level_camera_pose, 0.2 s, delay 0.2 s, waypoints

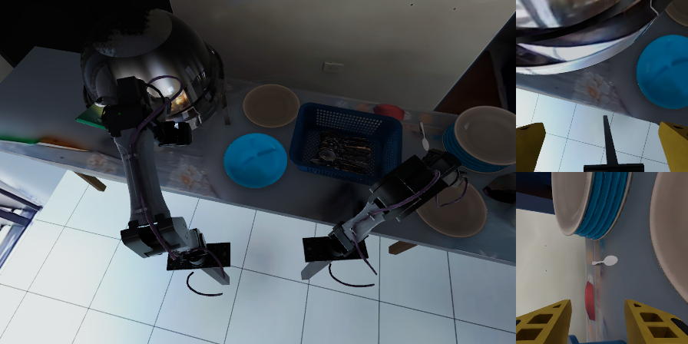R 606 818 479, 61 43 67, -12 88 -45, 40. L -269 624 449, 0 89 45, 100 -2 4, 93. Camera 934, -1 88 47, 100 2 0
R651704370561543567488588455040 L433656362500589545600498504093

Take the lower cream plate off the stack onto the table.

R667704371576534555474594478040
